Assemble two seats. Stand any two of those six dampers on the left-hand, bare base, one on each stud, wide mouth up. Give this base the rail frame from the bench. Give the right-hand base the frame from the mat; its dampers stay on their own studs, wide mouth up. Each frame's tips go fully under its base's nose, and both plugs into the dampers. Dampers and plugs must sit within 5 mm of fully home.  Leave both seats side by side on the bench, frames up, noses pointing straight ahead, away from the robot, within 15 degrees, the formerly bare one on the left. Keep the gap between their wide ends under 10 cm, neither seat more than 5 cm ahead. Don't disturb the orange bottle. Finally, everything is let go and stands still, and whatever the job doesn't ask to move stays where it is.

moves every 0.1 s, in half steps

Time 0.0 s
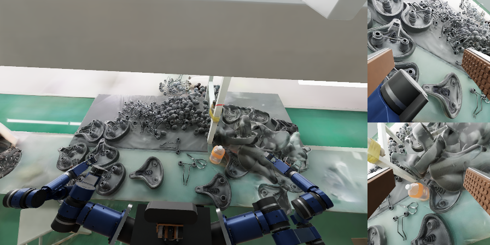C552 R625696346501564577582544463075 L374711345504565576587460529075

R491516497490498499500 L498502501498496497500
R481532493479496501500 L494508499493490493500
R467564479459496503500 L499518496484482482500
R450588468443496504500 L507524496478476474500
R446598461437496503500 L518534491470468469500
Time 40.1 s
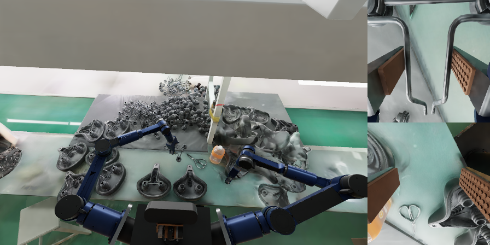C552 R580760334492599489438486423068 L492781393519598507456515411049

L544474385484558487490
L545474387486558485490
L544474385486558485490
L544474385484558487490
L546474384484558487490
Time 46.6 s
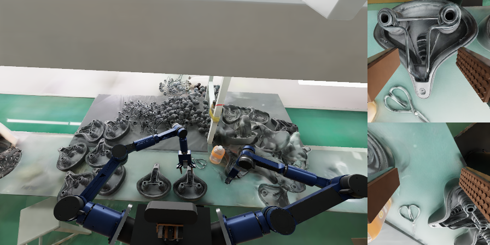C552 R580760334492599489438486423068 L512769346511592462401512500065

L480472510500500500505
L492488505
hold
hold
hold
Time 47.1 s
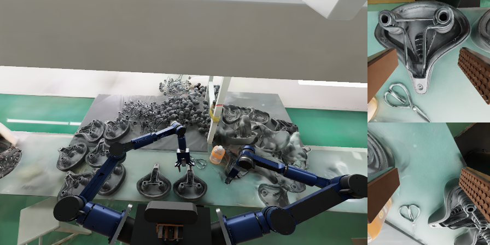C552 R580760334492599489438486423068 L509765348511592462401512500068

hold
hold
hold
hold
hold
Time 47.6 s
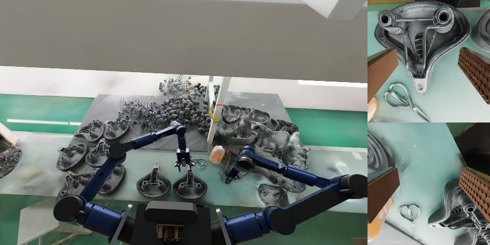C552 R580760334492599489438486423068 L509765348511592462401512500068

hold
hold
hold
hold
hold
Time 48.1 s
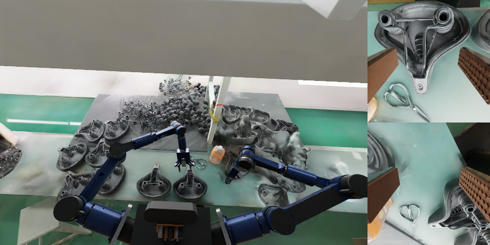C552 R580760334492599489438486423068 L509765348511592462401512500068

done
